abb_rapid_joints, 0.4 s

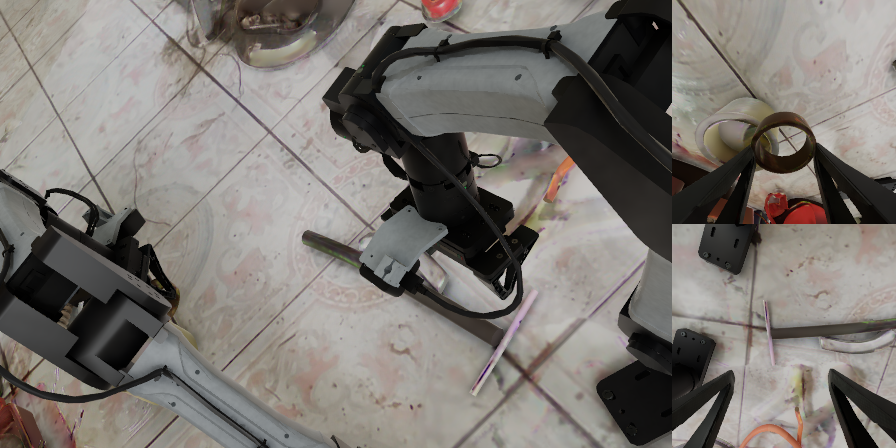R joints 28 76 57 -71 -16 -87, 164 -27 122, -12 25 -96, 91 42 0, 97. L joints 27 132 127 -88 0 41, 386 364 118, -4 -2 -100, -24 -97 3, 61. Camera -215 -79 702, 66 20 -73, -30 -82 -49
T_ROB_R: MoveAbsJ [27.5,75.8,57.3,-70.8,-16.0,-87.2], vmax, fine, tool0;
T_ROB_R: g_MoveTo 97.0;
T_ROB_L: MoveAbsJ [27.0,131.9,127.3,-88.2,-0.2,41.3], vmax, fine, tool0;
T_ROB_L: g_MoveTo 61.5;

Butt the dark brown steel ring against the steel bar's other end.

T_ROB_R: MoveAbsJ [27.6,76.2,57.9,-71.8,-16.9,-87.6], vmax, fine, tool0;
T_ROB_R: g_MoveTo 97.9;
T_ROB_L: MoveAbsJ [8.7,131.0,123.5,-82.6,0.6,-9.9], vmax, fine, tool0;
T_ROB_L: g_MoveTo 45.5;
